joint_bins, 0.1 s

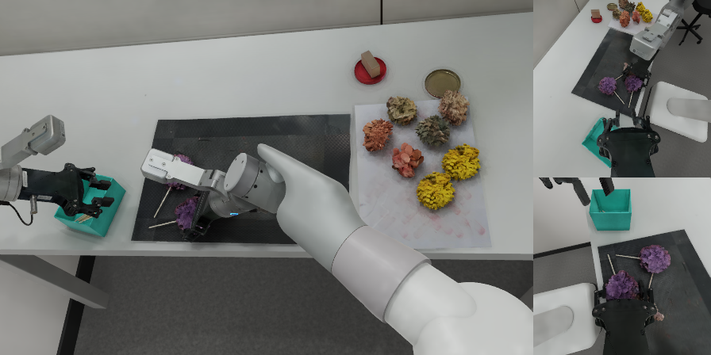R joints 62 16 -80 -68 41 33 33, 485 128 31, 12 66 -74, 98 -18 1, 70. L joints -81 66 89 -85 -48 26 -56, 475 256 138, 24 -58 -78, -91 -42 3, 27. Camera 155 -205 853, 43 22 -88, 10 -98 -19

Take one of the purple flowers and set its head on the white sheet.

128 128 128 128 128 128 128 103 128 128 128 128 128 128 128 103
